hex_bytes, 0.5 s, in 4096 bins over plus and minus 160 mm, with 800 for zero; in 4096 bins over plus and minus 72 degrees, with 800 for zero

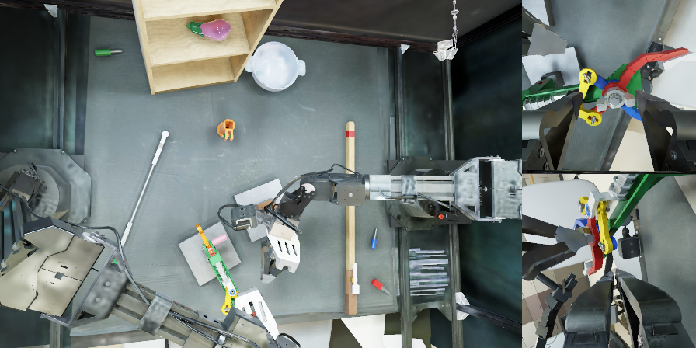R 195 698 -163, -27 49 -83, 15 87 46, 0. L 160 681 -229, 1 100 2, 29 2 -96, 54. Camera 850, 25 96 7, 97 -26 0

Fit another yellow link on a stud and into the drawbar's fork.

800800800800800800FFF80C7FA70A800800800197
